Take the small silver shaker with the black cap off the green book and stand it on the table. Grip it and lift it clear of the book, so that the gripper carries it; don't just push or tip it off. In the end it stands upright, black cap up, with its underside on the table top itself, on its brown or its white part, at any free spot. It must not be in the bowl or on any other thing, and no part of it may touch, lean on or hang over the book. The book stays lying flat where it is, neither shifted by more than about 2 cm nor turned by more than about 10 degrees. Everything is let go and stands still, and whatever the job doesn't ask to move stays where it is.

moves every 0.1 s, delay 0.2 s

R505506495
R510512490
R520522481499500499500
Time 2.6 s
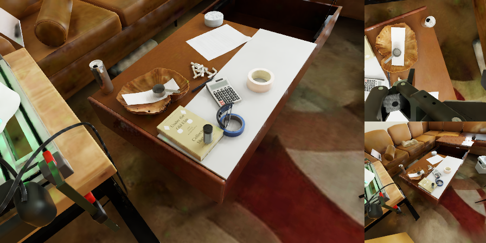C551 R431513433482598511449481584088e369428332

R530531475499499497500
R540542466499499496500
R546550460499499495500
R550556456499499495500
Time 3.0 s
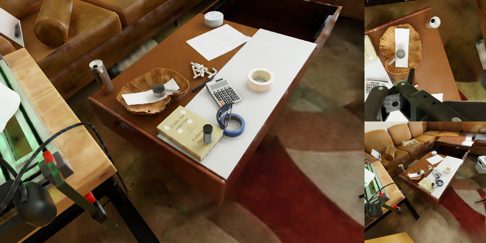C551 R435519428482598510450482585088e370428332

R552558453498498495500
R552560453498498495500
R552560453498498495500
R552561454498498495500
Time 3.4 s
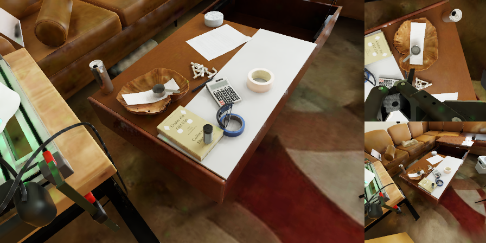C551 R449535415485598508450485585088e374427335

R551562455498498495500
R551563455498498496500
R551565455497498496500
R552566455497497495500
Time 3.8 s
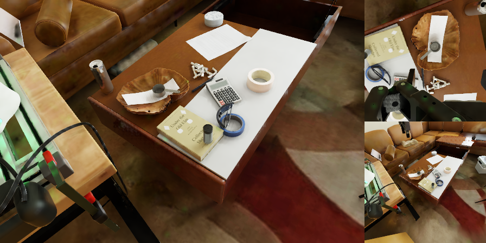C551 R463553401489599507449488585088e384427341

R552567456497497495500
R552568457497497495500
R553568459497498496500
R553570461498498496500
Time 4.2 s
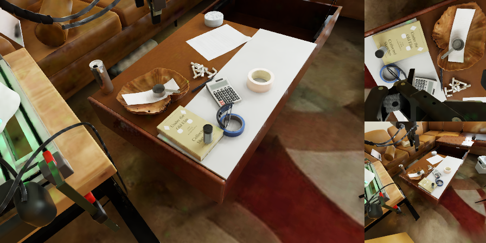C551 R476572387492600505448492585088e399431349

R554572463498499496500
R552575464498499496500
R551577466499499496500
R548580470499499497500
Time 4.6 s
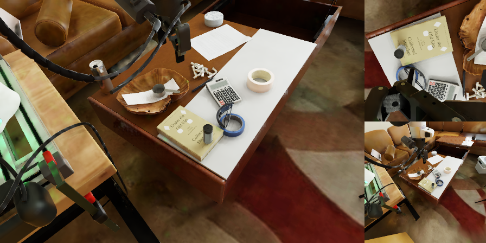C551 R489592374496600501448497585088e418439355

R547582473500499497500
R542580478501499497500
R537578483501499497500
R530568489
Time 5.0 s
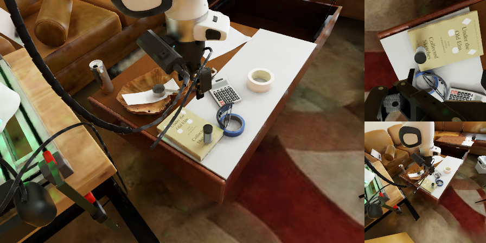C551 R499614363498600499447500585088e436455358

R525559495
R520544500502500498500
R517532503502500498500
R515518503502500497500
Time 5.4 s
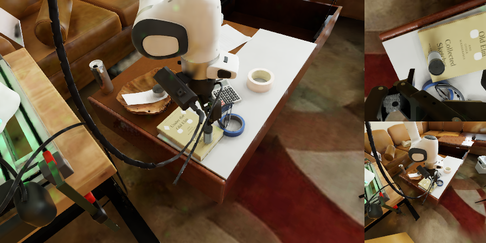C551 R505633358498600498447501585088e448471357

R513508503502500497500
R511502503502500497500
R509500502502500498500
R508499502502500498500
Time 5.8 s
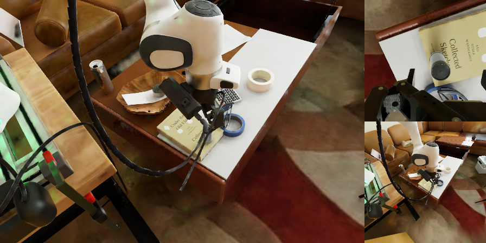C551 R506640359498600498447501585088e452478357

R507500501502500498500
R507500501
R507500501
R507500501
R507500501
R506500501
R506500501
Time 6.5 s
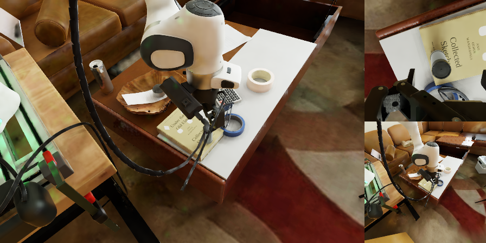C551 R507640359498600498447501585088e452478357

R504500500
R503501501
R502501501
R502501501
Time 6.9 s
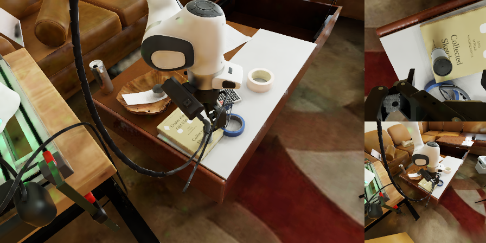C551 R508640359499600499447500585088e452478356

R502501501
R502501501
R502500501
hold
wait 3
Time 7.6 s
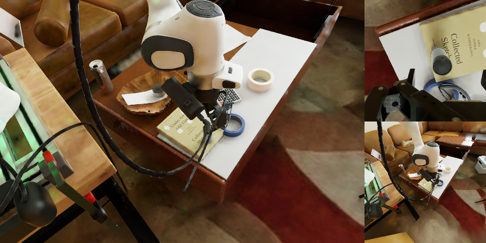C551 R508640359500600500447500585088e452479356

R502510500
R503519500
R503529500
R503533500
R504532500
R504523500
R504518501
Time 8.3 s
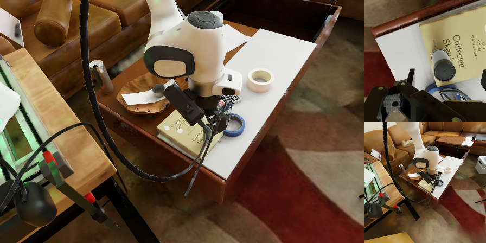C551 R509646359499600500447500585088e454484356

R504514501
R504512501
R503512501
R502511500
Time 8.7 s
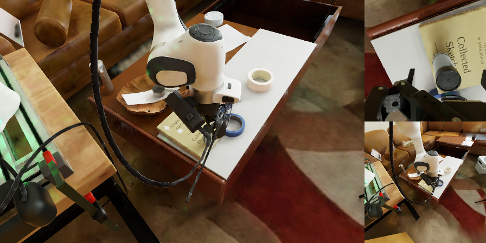C551 R509652359499600500447500585088e456490356

R502511500
R502511500
R502509500
R502506500500499500460
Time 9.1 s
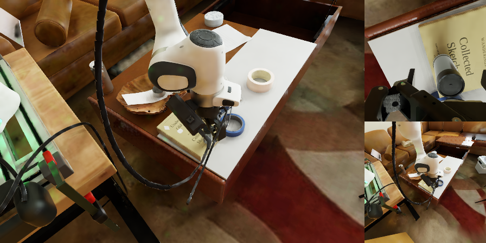C551 R509655359500600500447500585088e456493356

R502503500500499500460
R502501500500499500460
R501500500500500500460
R500500500500500500460
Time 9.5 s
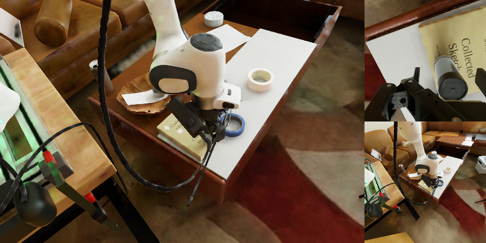C551 R509657359500600500447500585071e457494356

R500500500500500500460
R500500500500500500460
R500500500500500500460
R500500500500499500468
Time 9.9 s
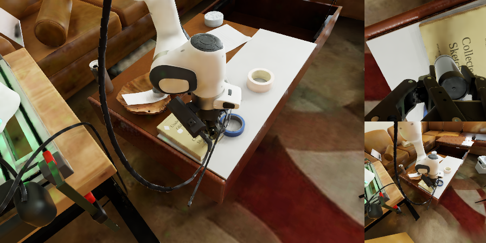C551 R510657359500600500447500585036e457495356

R500500500500499500468
R500500500500499500468
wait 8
R500494500
R500489500
R500478502
R499466503
R497456514
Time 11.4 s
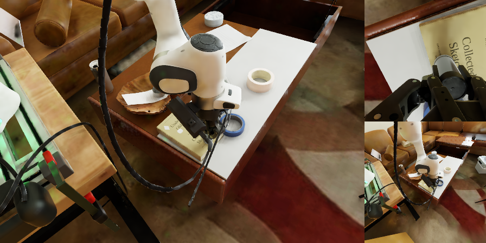C551 R510657359500600500447500585032e457494356

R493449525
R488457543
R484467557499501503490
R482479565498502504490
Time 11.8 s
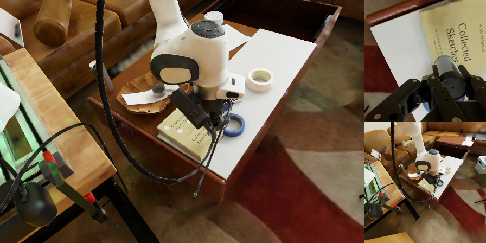C551 R513649363503600501446500584032e455489357

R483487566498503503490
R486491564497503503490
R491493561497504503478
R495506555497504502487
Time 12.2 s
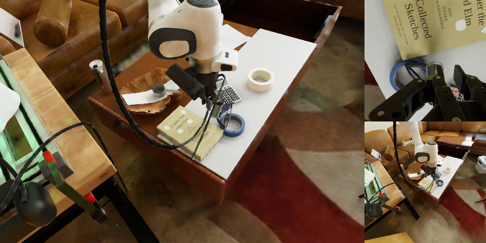C551 R510644384502600503444499583018e451485368

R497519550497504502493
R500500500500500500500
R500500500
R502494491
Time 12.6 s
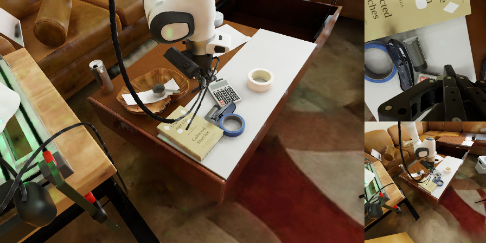C551 R507644403501600503444498583000e447486377

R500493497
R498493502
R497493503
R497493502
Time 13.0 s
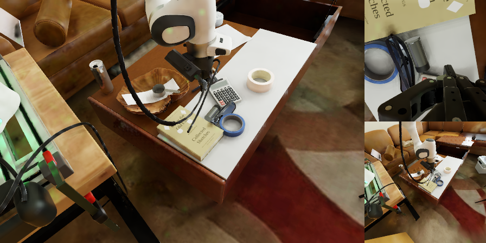C551 R509645401502600503444499583000e447488377

R497494501
R497494501
R499495499500505501540
R500495498500510501540
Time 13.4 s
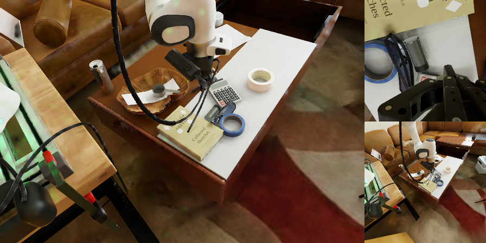C551 R508645401502600503444498583000e447488377

R503497495500518501540
R506500493499525501540
R508503491498533502540
R510507489498538502540
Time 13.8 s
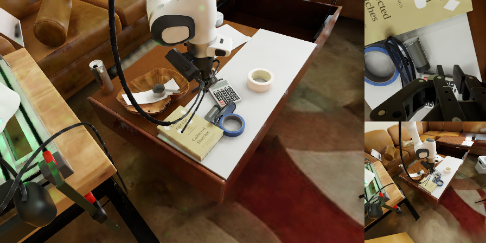C551 R509645401502600504451497587024e447488377

R509511490497540503540
R509513492497541503536
R508515494497542503527
R508516495498542503518
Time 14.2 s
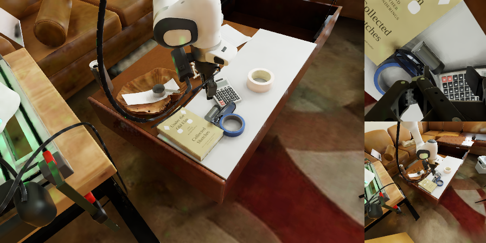C551 R512647397502600503485497599058e447490378

R507517497498542503510
R507518497498542503500
R506518498498540502500
R505518500498537502500
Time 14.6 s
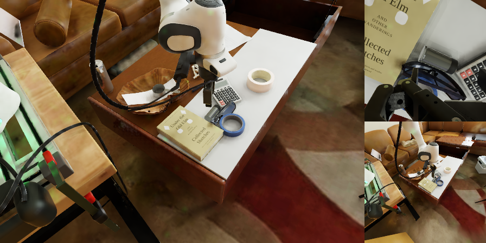C551 R514652394501600502526497597081e447496382

R504516502498525502500
R503514503498515502500
R502510504498508502500
R502506503498506502500
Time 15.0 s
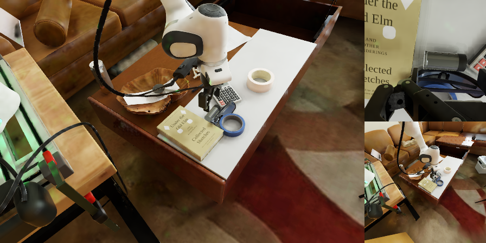C551 R516657393501600502554498584081e446502384

R501502503499504502500
R500499503499504501500
R500498504499503501500
R499497503499503501500
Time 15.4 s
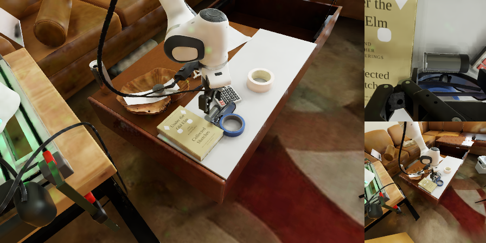C551 R516660393500600501557499582081e446505384

R499497503499503501500
R499497503499503502500
R499497503499503502500
R499497503499503502500
R499497503498503502500
R498498503498503502500
R499498503
R499499502
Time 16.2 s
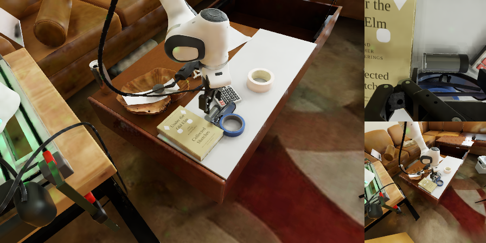C551 R516660393500600501558499582081e446505384

R499499501
R499498501
R499498501
R499498501
R499498502
R499498502
R499498502
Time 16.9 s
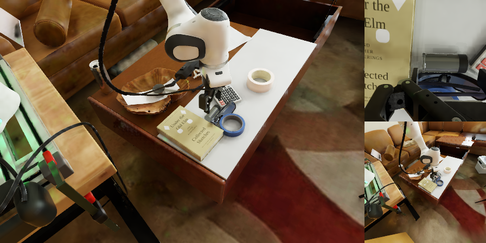C551 R516660393500600501558500581081e446506385

R499499501
hold
hold
hold
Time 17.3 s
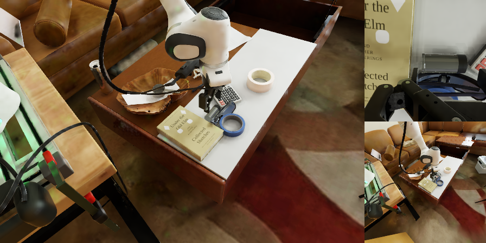C551 R516660393499600500559500581081e445506385

R499502501
R499505502
R499508503
R499508502
R500509501
R501509501
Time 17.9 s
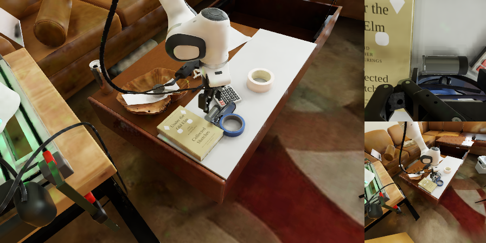C551 R516661394499600500559501581081e445507386

R501510501
R502508501
R502509500
R502509500
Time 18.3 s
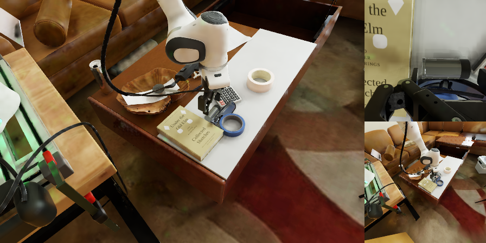C551 R516663394499600500559501581081e445509386

R502509500
R502509500
R502510500
R502508500
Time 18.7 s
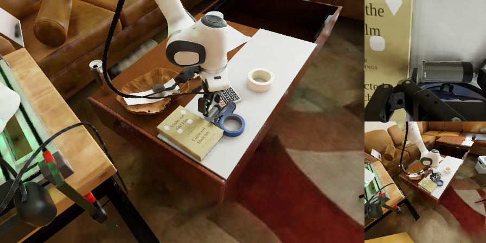C551 R515666394499600499559501581081e445511386

R502508500
R503508500
R503506500
R503504500
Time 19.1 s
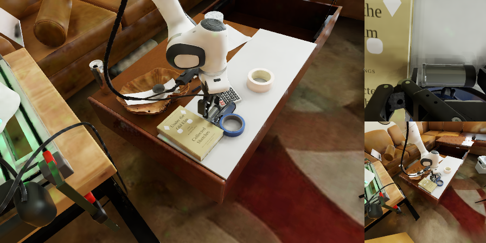C551 R515668394499600499559502581081e445514386

R503502499
R503500499
R502500499
hold
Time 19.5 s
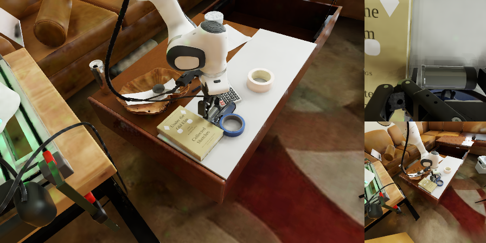C551 R515670394499600499559501581081e445515386

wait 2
R503502499501500499500
R504505498
R504506498
R503505499502500499460
R502504501502499499460
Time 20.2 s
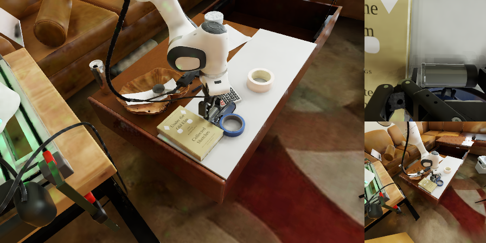C551 R516670393499600499559501580081e445516385

R501502502502499499460
R500502503502499499460
R500502503501499499460
R500502503501499499460
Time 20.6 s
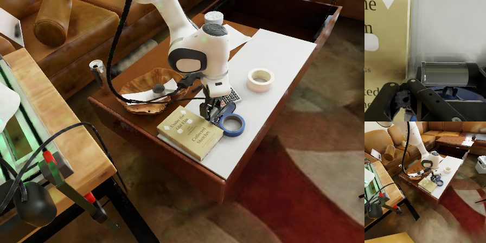C551 R517671393499600499560501580071e445517384

R500502503
R500502503
R500502503
R500502503
R500502503
R500502502
R500502502
R500502502
R500502502
R500502502
R499502502
R499502501
R498495502
R497489503
R495483505501493500490
R492477505501488500490
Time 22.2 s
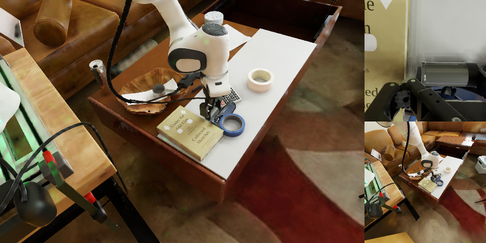C551 R517671393500600500560500580071e445516384

R489474505500481500490
R486473505500476501490
R483476505499472501490
R482479505499471501490
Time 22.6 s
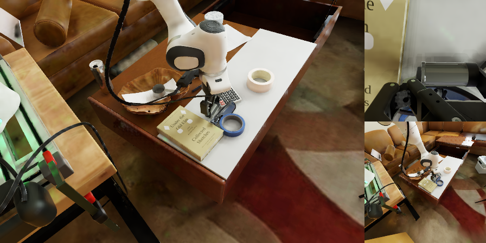C551 R517669396501600501550498587071e445515385

R481483504499470501490
R481485503499470501490
R483487502498470501490
R484487501498469501490
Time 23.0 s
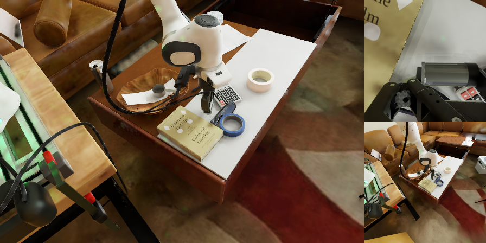C551 R513666400501600502524498597071e446511385

R487489500498469501490
R488490500499469501490
R490492498499470501490
R492494496499470500490
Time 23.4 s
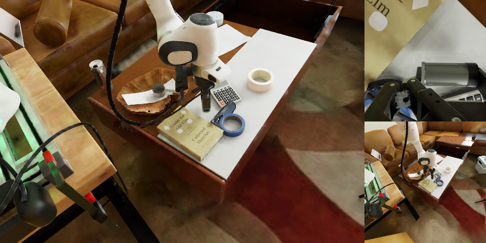C551 R510667403501600501495499600071e446510384

R494496494499469500490
R494498494499469500490
R495500494499470500490
R496502494499471500490
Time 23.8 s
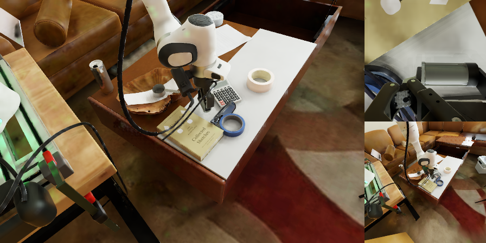C551 R509668403500600502466499594071e448510382

R496504494499474500490
R497505495499477500490
R498505495499484500490
R499505496499490499490
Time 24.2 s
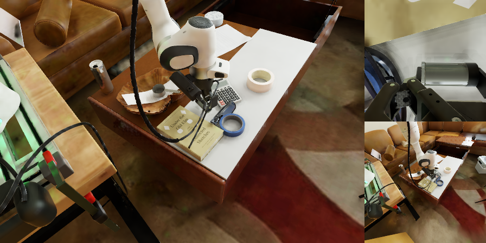C551 R508669403500600502443498582071e449510379

R500503497499494499490
R500501498499496499490
R501500498499496499490
R501500498499497499490
